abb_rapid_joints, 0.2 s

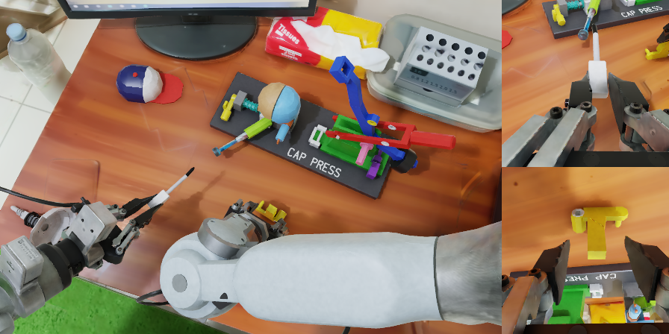R joints 33 86 -91 106 -27 -37 -74, 411 31 51, 49 -12 -87, 24 97 -1, 45. L joints 108 -49 -42 -132 -32 19 8, 359 207 105, 77 -39 -50, -46 -89 0, 15. Camera 240 4 842, 29 10 -95, 32 -95 0
T_ROB_R: MoveAbsJ [32.7,86.4,-91.1,106.3,-26.7,-36.8,-74.5], vmax, fine, tool0;
T_ROB_R: g_MoveTo 45.2;
T_ROB_L: MoveAbsJ [107.8,-49.0,-41.7,-131.6,-31.9,18.8,8.2], vmax, fine, tool0;
T_ROB_L: g_MoveTo 15.4;

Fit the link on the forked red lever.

T_ROB_R: MoveAbsJ [31.8,86.1,-91.3,105.3,-27.2,-36.4,-74.0], vmax, fine, tool0;
T_ROB_R: g_MoveTo 44.6;
T_ROB_L: g_MoveTo 0.0;
